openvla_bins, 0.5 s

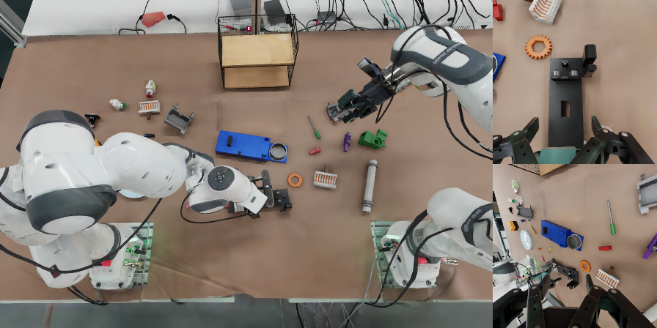R 312 -154 897, -58 46 67, 80 18 57, 60. L 42 137 1024, 32 28 91, 13 93 -33, 83. Camera 1055, -2 -33 -94

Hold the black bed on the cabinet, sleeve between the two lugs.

129 129 128 128 129 127 184 132 131 138 128 128 128 255
